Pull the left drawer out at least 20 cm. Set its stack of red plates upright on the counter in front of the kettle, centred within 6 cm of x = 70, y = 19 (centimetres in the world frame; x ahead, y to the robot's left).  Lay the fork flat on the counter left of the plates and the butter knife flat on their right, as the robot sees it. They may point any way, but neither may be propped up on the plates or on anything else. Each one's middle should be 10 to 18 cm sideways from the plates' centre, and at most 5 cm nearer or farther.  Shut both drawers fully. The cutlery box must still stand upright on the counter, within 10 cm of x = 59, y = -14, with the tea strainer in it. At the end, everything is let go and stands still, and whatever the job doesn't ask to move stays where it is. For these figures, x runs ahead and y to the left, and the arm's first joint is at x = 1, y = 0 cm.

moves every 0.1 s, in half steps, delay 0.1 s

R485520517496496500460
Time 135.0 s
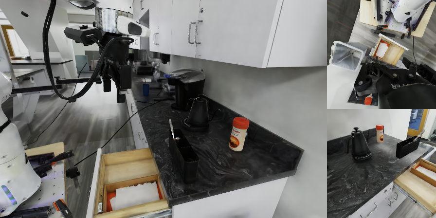C522 R461538363488599503436490576088e354453331

R470540532494494499460
R462550544492492498460
R456558552491492496460
R454560556489492495460
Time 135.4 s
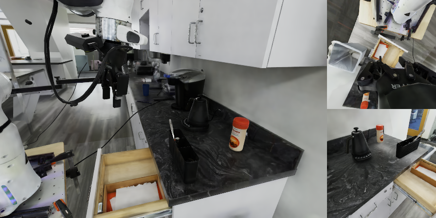C522 R458542366486599501434490574066e354453331

R450562556490492493460
R460548543492494494460
R460548543493494492462
R459548545493494492472
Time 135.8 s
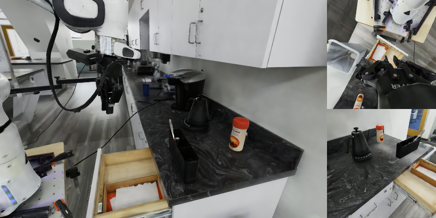C522 R451552374486599494429494571024e354453332

R454554552493492492481
R461544542494494493491
R459548545494494495500
R459552547494496495500
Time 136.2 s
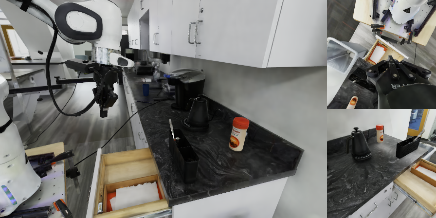C522 R445560380488599488426499567000e355453332

R454560556492494494500
R462550549493496497500
R461554550493496497500
R461556552495496497500
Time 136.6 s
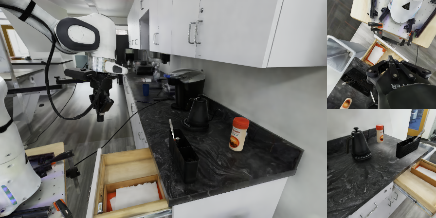C522 R438567387490598483423503564000e357452334

R455562559492494498500
R462552549494496499500
R461554550494494499500
R460558554494494499500
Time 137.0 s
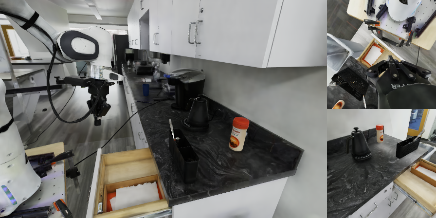C522 R432575393492597479420506560000e361450338

R455564559492494498500
R461554550492496498500
R459556551492496498500
R459558556492496498500
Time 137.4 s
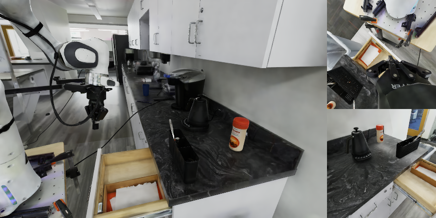C522 R427583400493596474417509555000e368448344

R455562563492494498500
R463550556494496499500
R464552558491494500500
R465556561491494500500
